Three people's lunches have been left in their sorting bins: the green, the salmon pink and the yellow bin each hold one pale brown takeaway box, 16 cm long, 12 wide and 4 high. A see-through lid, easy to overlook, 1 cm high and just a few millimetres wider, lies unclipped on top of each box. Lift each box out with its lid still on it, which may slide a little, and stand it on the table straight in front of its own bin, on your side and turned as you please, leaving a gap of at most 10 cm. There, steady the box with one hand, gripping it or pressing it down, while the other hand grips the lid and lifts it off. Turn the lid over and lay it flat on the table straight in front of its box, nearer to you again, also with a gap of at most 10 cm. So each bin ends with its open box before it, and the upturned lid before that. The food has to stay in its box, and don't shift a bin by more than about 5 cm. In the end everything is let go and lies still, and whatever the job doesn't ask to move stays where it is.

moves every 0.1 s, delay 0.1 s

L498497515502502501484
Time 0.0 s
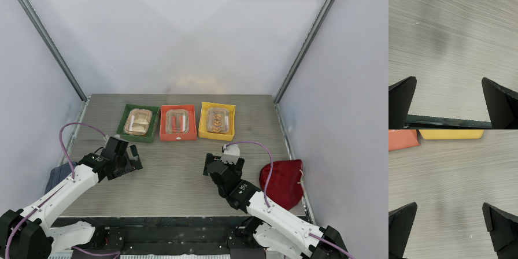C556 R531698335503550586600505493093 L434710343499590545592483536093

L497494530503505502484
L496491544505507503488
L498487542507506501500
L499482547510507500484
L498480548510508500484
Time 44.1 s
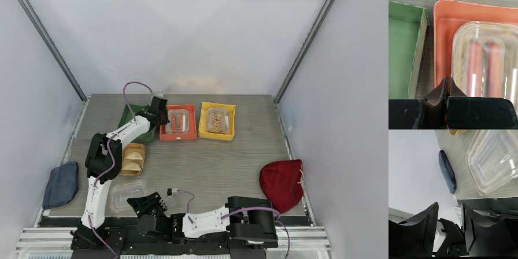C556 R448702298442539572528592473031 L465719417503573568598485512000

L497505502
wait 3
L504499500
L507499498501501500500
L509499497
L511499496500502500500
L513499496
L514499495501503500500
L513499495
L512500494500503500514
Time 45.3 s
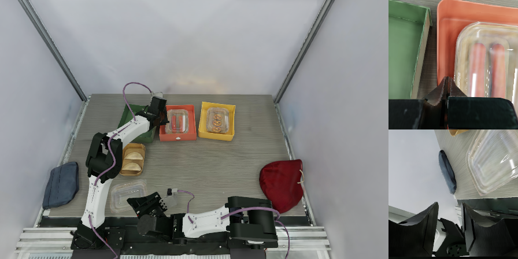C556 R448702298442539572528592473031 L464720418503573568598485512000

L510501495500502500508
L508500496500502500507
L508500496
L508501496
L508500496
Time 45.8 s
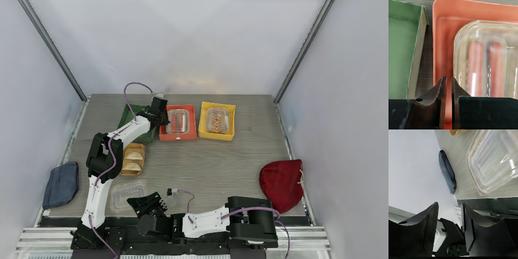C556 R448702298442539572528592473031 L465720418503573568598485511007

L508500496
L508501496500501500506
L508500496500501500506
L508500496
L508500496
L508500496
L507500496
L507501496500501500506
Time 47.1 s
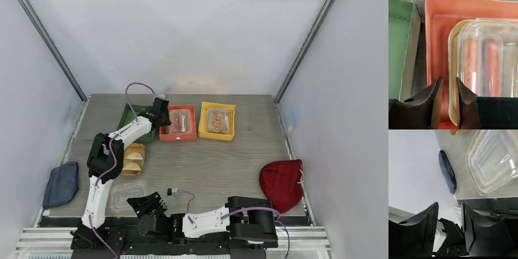C556 R448702298442539572528592473031 L467720417504573568598485510018

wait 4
L500504499
L500507498499500500500
L500509498
L500512498498500501494
L500515497497500501494
L500518497497500501495
L500514497
L500509498
L499507498
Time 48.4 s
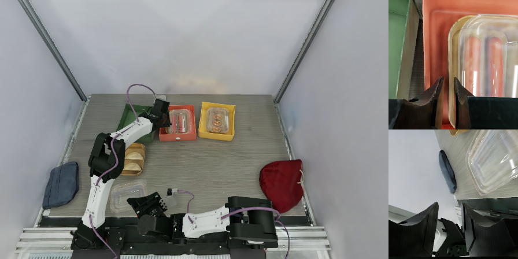C556 R448702298442539572528592473031 L467723417504574567599486510013

L499507498
L499507498
L499507498
L499507498
L499506498
L499506498
L499506497
L499506497
L499506497
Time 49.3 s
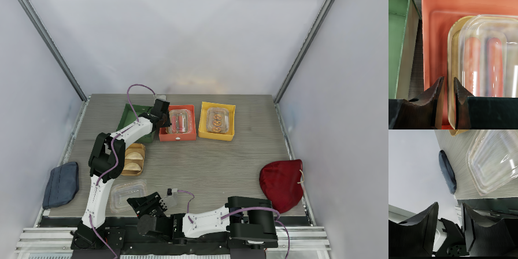C556 R448702298442539572528592473031 L467723417504574567598486510012

L499506497
L499505497
L499505497
L499505497
L499505497
L499505497
L499505497
L499505497
L499503498
L499502498
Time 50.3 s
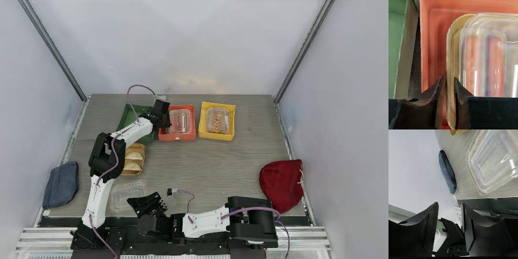C556 R448702298442539572528592473031 L467725417504574567599486510012

hold
hold
hold
L499500499499500501488
L499500499499500501488
L499499500500500501493
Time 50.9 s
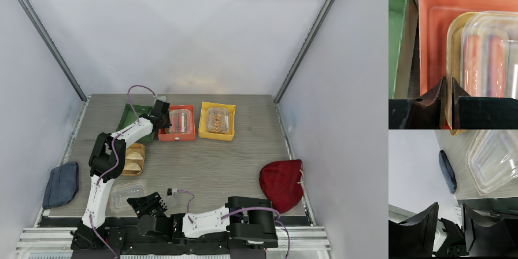C556 R448702298442539572528592473031 L467725416504575566599486510005

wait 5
L499496500
L499493500
L499484500
L499474500
L500460500500499499497
L501447501
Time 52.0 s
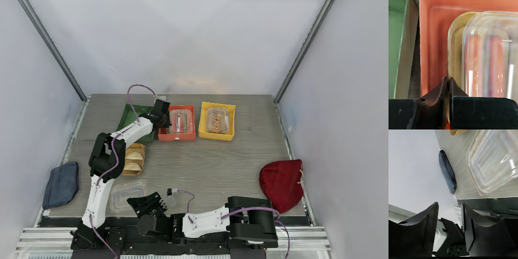C556 R448702298442539572528592473031 L467724416503576565599487510003

L503435503502498496497
L504427505504498494497
L505425504505497493497
L504427501504497493497
L503441500504498494497
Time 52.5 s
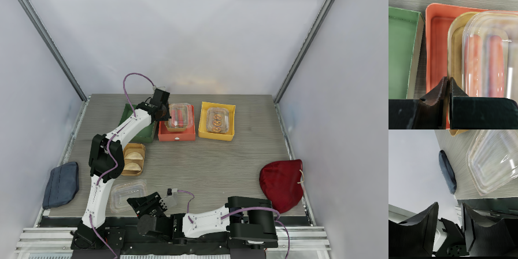C556 R448702298442539572528592473031 L467709417503577564598487512003

L503457499503498494497
L502476497502499496497
L502481497501499496497
L504478501503499495497
L505477503504499495497
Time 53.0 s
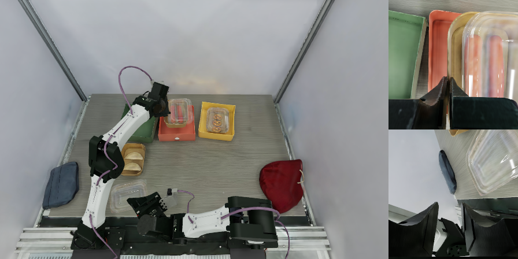C556 R448702298442539572528592473031 L467702416502578563598486513003

L505476504505500495497
L506476506506500495497
L506477506506500495497
L506477506506500495497
L506476506506500495497
L505477506506500495497
L506477505506500495497
L506477505506500495497
L506476506506500495497
L506477506506500495497
L506477505506500495497
L506476506506500495497
L506476506506500495497
L506477505506500495497
L506476505506500495497
L505477506506500495497
L506476506506500495497
L506476506506500495497
L506476505506500495497
R513500507501499501509 L504478491506500495497
R526500514502497502510 L503480476506501495497
R538499519502496502507 L502479463506501495497
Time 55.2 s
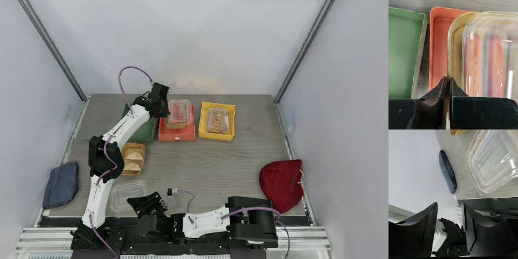C556 R449702299442539572528592473037 L466705413502579561598488513003

R540495522503494503510 L505463463510501493497
R536491519503492505509 L507454466513502492497
R533493516504491505507 L506459468513501493497
R533496515504490504510 L504465469512500493497
R533496514504489504510 L503468469512499493497
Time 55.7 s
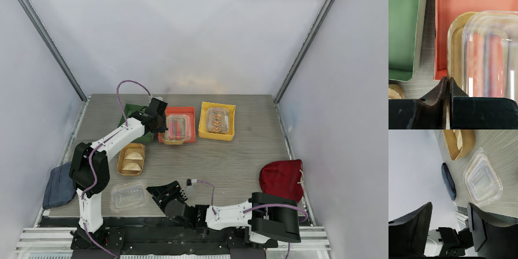C556 R467702309441535572526593475051 L465707394503581558599489510003

R533495513504489504507 L503470468512499493497
R533494513505488504510 L502470467511499493497
R532495512505487504510 L502472466511499493497
R531496511505487504507 L502474467510499494497
R531497509505486504510 L502478469509498494497
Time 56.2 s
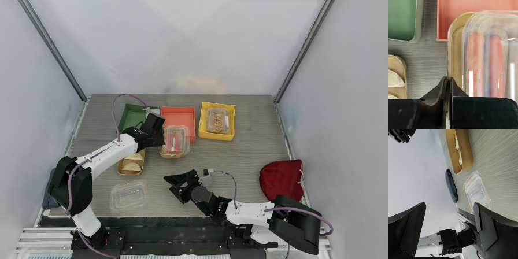C556 R484701319437531571523595479068 L464707376505580560599489507003

R530496507505486504509 L502481471509498494497
R530496507505485504507 L501483473508498494497
R530496506506485504510 L501490481508498494497
R530496505506484504510 L502493490508497493497
R529496503506483503507 L504498497509497493497
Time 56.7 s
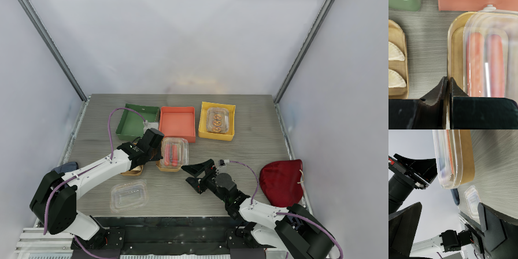C556 R499701328434527571519596481079 L463708362505580560599490505003

R525499505507483503506 L505507503508497493497
R521502506507482504506 L506513507509497493497
R506514507506483503506 L508517511509497493497
R494519509506485502500 L509522513509497493497
R482516512509487503500 L510527513508498494497
